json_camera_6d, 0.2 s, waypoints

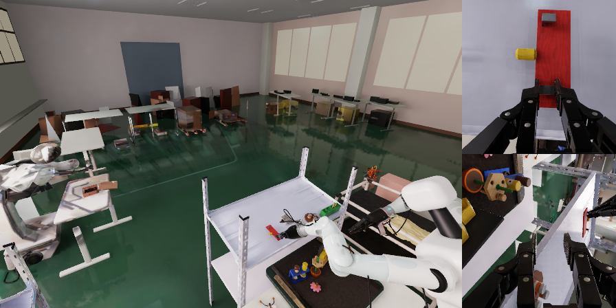R 779 498 1440, -87 49 2, -40 -69 -60, 29. L 303 523 1427, -41 42 81, 80 -26 54, 16. Camera 1421, 0 -91 -42
{"right": {"position": [0.779, 0.498, 1.440], "rotation": [0.282, 0.529, -0.800, -0.403, -0.692, -0.599], "gripper": 0.029}, "left": {"position": [0.303, 0.523, 1.427], "rotation": [-0.432, -0.872, 0.230, 0.805, -0.257, 0.535], "gripper": 0.016}}

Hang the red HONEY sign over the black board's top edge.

{"right": {"position": [0.775, 0.492, 1.440], "rotation": [0.279, 0.544, -0.791, -0.388, -0.690, -0.611], "gripper": 0.029}, "left": {"position": [0.304, 0.524, 1.427], "rotation": [-0.431, -0.872, 0.230, 0.805, -0.257, 0.535], "gripper": 0.000}}
